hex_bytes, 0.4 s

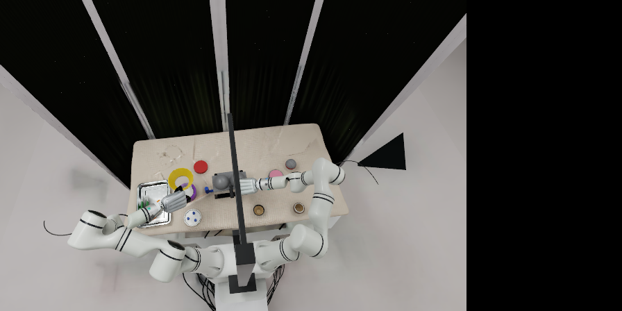R 41 1233 506, 0 100 1, -99 0 -14, 38, tips -17 87 124, -34 117 149, -43 76 115, -55 77 96, -72 81 90. L -272 1122 439, -5 87 50, 100 0 10, 38, tips 11 84 123, 31 116 153, 28 82 89, 43 83 79, 60 85 70. Camera 1340, -2 86 51, 100 2 0

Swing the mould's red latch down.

8007FC8087FA8047F6E748228367988077857DB800800800800800800800800800800800800800800800955800800800800800800800800800800800800800800800
